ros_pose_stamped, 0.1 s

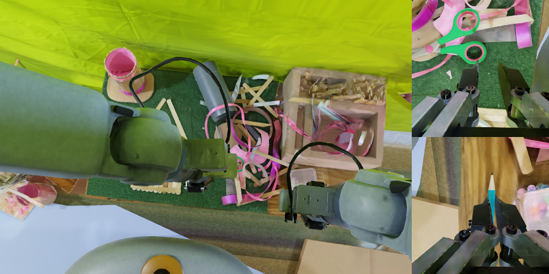R 291 -286 7, -1 11 -99, 100 -2 -1, 6. L 340 -92 63, 1 -31 -95, -100 -6 0, 19. Camera 272 -83 757, 20 2 -98, 10 -100 0
right_pose: {position: {x: 0.2915, y: -0.2858, z: 0.0073}, orientation: {x: -0.712, y: -0.700, z: -0.036, w: 0.042}}
right_gripper: {position: 0.0055}
left_pose: {position: {x: 0.3401, y: -0.0924, z: 0.0633}, orientation: {x: 0.718, y: -0.678, z: 0.114, w: 0.110}}
left_gripper: {position: 0.0194}

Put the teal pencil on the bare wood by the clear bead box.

right_pose: {position: {x: 0.2915, y: -0.2857, z: 0.0073}, orientation: {x: -0.712, y: -0.700, z: -0.035, w: 0.042}}
right_gripper: {position: 0.0182}
left_pose: {position: {x: 0.3417, y: -0.0947, z: 0.0565}, orientation: {x: 0.718, y: -0.678, z: 0.114, w: 0.110}}
left_gripper: {position: 0.0200}
